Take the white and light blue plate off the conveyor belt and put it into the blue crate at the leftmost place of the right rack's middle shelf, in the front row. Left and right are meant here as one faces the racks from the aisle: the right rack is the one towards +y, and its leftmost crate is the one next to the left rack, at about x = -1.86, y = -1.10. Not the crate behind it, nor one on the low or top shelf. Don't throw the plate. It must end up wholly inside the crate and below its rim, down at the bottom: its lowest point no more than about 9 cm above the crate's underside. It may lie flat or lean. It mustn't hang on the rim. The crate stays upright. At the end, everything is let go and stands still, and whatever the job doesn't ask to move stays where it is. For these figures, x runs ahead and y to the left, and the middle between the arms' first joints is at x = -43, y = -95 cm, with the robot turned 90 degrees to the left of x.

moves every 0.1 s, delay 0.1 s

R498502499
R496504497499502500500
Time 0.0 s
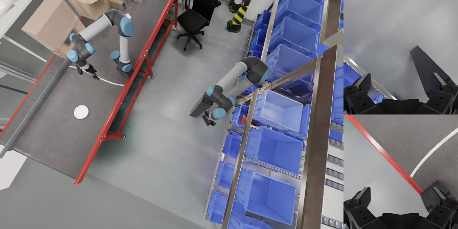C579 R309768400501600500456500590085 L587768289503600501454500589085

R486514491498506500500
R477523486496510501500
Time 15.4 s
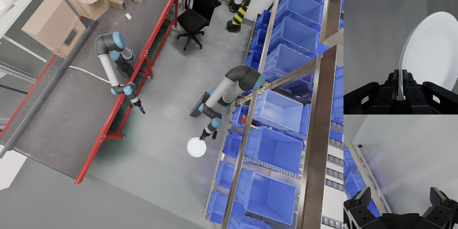C579 R426801314533580450456560567085 L582792240475583450462444426006

L626464482499471500494
L627464490500470500494
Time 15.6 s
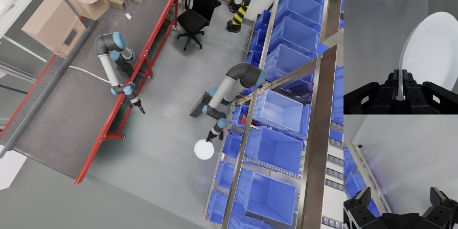C579 R426801314533580450456560567085 L597788237481583447471444422006

L628463497500470500494
L628464505500470500494
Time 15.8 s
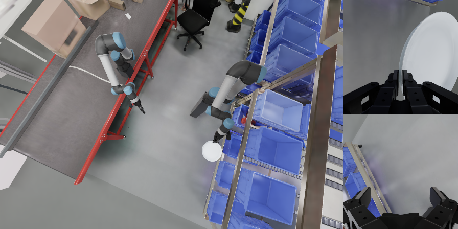C579 R426801314533580450456560567085 L612784236488583446481444419006

L628465512499470500494
L628469521499470500494
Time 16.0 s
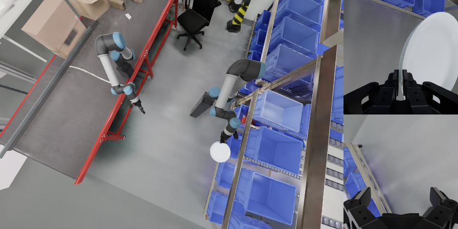C579 R426801314533580449456560567085 L628780236495583445492444417006

L627472528499470501494
L626478536499469501494
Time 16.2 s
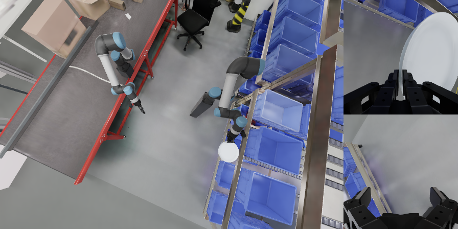C579 R426801314533580449456560567085 L643777238502583444502444417006

L624482543500469501494
L621487552500469500494
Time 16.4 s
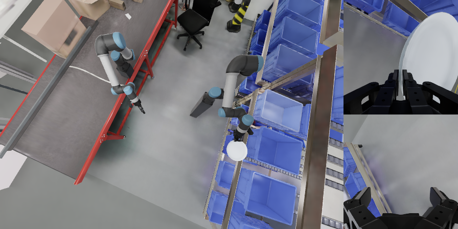C579 R426801314533580449456560567085 L659775242509583445513444418006

L619491558500469500494
L615494566500469500494
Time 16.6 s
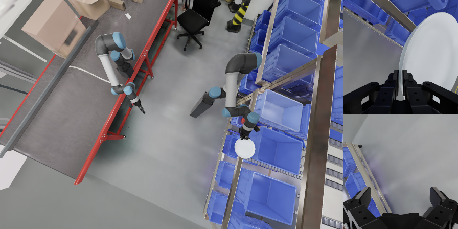C579 R426801314533580449456560567085 L674774248516583447523444420006

L611496572499469500494
L607497579499470500494
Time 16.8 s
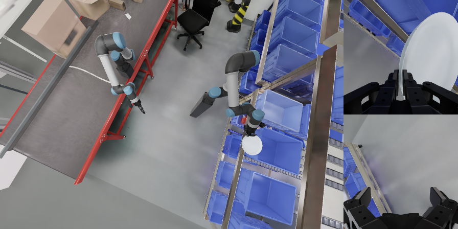C579 R426801314533580449456560567085 L688773256523583449534444424006

L604497584499471500494
L600497589500472500494
